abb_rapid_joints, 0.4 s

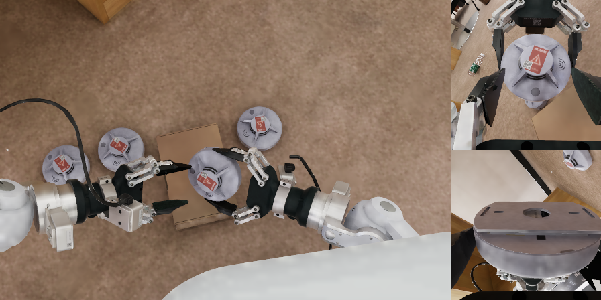R joints -70 68 7 84 141 -39 10, 365 24 216, 49 85 -18, -67 25 -70, 97. L joints -9 -33 97 -91 9 -38 -15, 343 67 252, 12 -90 -42, -68 24 -70, 67. Camera 102 37 1192, 30 -5 -95, -16 -99 0
T_ROB_R: MoveAbsJ [-70.4,68.0,6.6,83.9,140.6,-38.6,10.5], vmax, fine, tool0;
T_ROB_R: g_MoveTo 96.8;
T_ROB_L: MoveAbsJ [-9.2,-33.0,96.6,-90.8,8.8,-37.8,-15.2], vmax, fine, tool0;
T_ROB_L: g_MoveTo 67.0;

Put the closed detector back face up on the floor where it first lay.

T_ROB_R: MoveAbsJ [-70.0,67.1,5.3,83.5,140.9,-38.5,9.0], vmax, fine, tool0;
T_ROB_R: g_MoveTo 56.3;
T_ROB_L: MoveAbsJ [-9.2,-33.0,96.5,-90.8,8.8,-37.5,-15.1], vmax, fine, tool0;
T_ROB_L: g_MoveTo 65.9;
